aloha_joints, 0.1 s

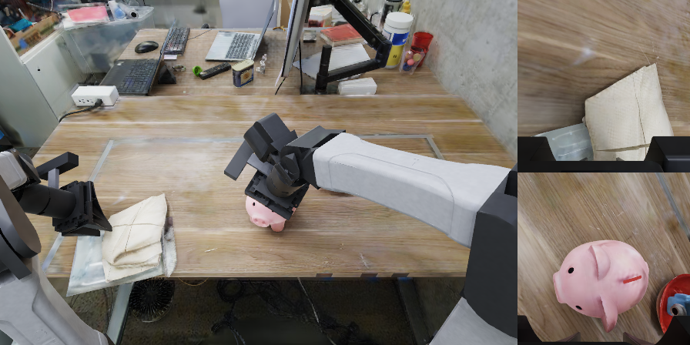R joints 40 98 78 -42 13 -23, 327 -46 127, 49 12 -86, 77 -53 37, 48. L joints 36 107 73 -48 31 23, 309 383 53, 40 -34 -85, 9 -91 41, 32. Camera -73 25 639, 69 0 -72, -1 -100 -1
[0.623, 1.873, 1.282, -0.834, 0.541, 0.402, 0.43, 0.702, 1.709, 1.362, -0.738, 0.225, -0.398, 0.65]

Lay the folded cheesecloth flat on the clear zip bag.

[0.611, 1.749, 1.375, -0.950, 0.481, 0.330, 0.49, 0.710, 1.580, 1.388, -0.839, 0.204, -0.326, 0.69]
